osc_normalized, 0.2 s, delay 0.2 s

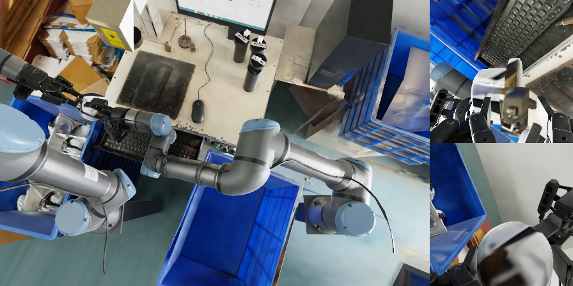R 387 477 198, 22 96 -17, 37 8 93, 76. L 427 528 219, -29 -71 -64, 85 11 -51, 50. Camera 70 2 979, 24 0 -97, 1 -100 0

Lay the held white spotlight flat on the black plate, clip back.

[0.037, -0.020, -0.016, 0.006, 0.051, -0.036, 0.18, -0.020, 0.105, 0.025, 0.000, -0.050, -0.050, -0.15]
